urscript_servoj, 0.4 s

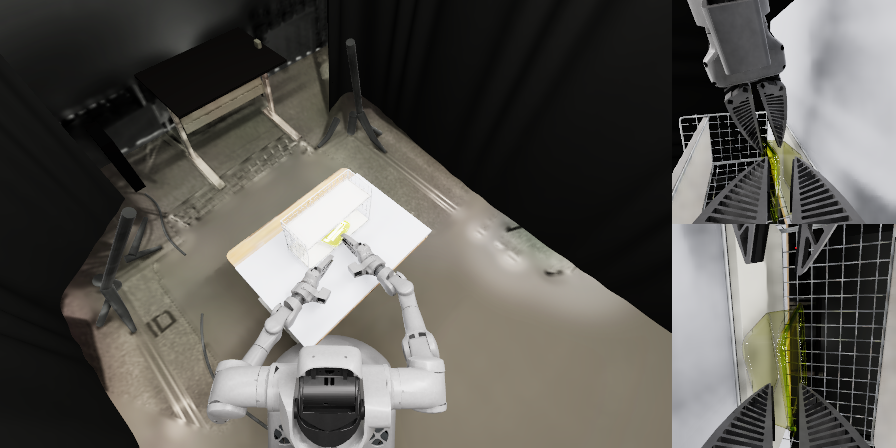R joints -33 -14 -14 -55 -86 32 -10, 690 -49 61, 77 58 -26, 20 16 97, 23. L joints 59 21 24 -92 77 -6 0, 576 13 71, 83 -49 -25, -21 13 -97, 22. Camera -111 -13 1447, 54 0 -84, 1 -100 0
servoj([-0.5828, -0.2367, -0.2413, -0.9535, -1.5061, 0.5508, -0.1770]) # right
rq_move(206) # right
servoj([1.0272, 0.3586, 0.4188, -1.5990, 1.3395, -0.1095, 0.0073]) # left
rq_move(208) # left

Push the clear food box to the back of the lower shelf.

servoj([-0.6096, -0.1552, -0.2448, -0.9910, -1.5226, 0.4368, -0.1330]) # right
rq_move(204) # right
servoj([1.1502, 0.4153, 0.3807, -1.7283, 1.3304, -0.0931, -0.0004]) # left
rq_move(205) # left
